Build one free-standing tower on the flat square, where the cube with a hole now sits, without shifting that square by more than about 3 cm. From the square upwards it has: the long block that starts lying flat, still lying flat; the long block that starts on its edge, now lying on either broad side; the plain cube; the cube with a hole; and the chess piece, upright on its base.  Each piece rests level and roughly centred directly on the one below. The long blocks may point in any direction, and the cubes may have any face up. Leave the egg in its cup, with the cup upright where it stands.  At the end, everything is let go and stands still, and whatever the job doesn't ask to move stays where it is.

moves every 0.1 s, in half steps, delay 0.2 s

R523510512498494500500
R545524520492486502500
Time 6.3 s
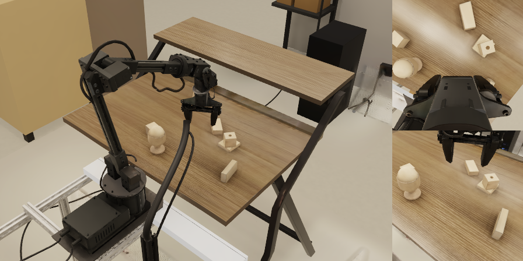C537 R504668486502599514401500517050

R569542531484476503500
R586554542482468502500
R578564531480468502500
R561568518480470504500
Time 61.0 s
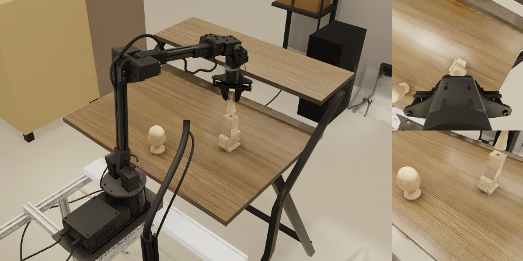C537 R524658499506598519404500527019

R500510500502502500490
R498518500502502502504
R498524500
R500524500500500502490
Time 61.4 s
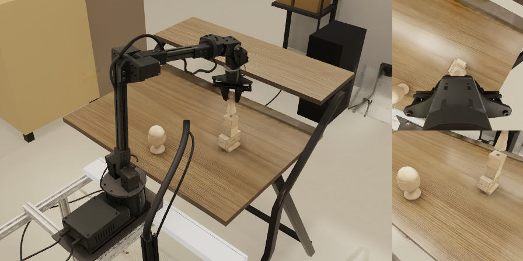C537 R524660499506598520404500528019

R500520500
R500516500500500500504
R500510500
R500508500498500502490
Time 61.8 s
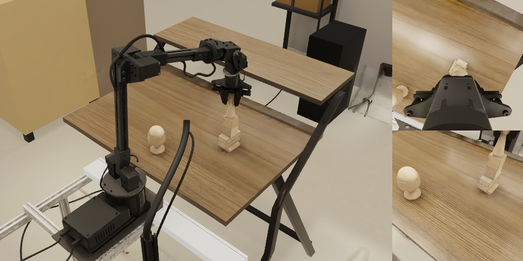C537 R524662499507598521404500528019

R500506500
R500506500498498502504
R500504500
R500506500498500500490
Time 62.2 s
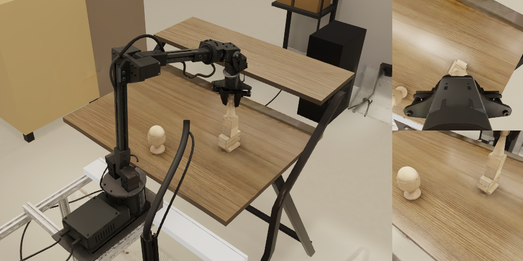C537 R524662499507597521404500528019

hold
R500504500498500500504
R500502500498500500514
R500502500498500500511
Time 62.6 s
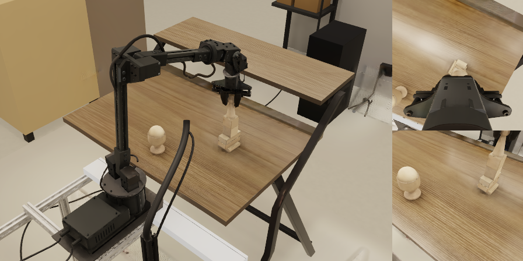C537 R524662499507597521404500528019

R500502500500500500507
hold
hold
hold
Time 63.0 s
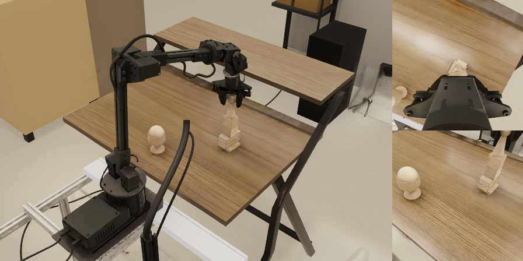C537 R524662499506597521404500528029

R499478494500500500522
R498458490500500500522
R498436488500500498513
R500420488
R500430490503500495500
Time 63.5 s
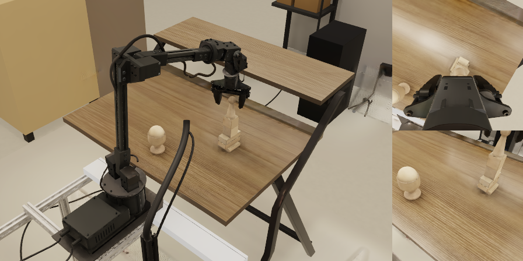C537 R523660497503598519404497527050

R500450492
R501474494
R502484498
R501488496
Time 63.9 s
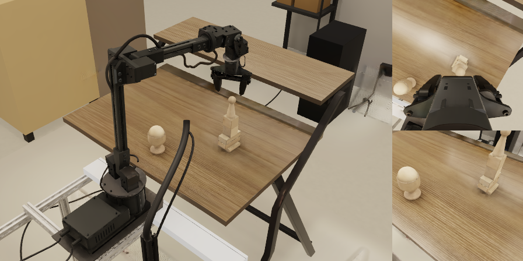C537 R523651497503598520404498527050

R501488496
R501488496
R499490496
R499492496
R500494498
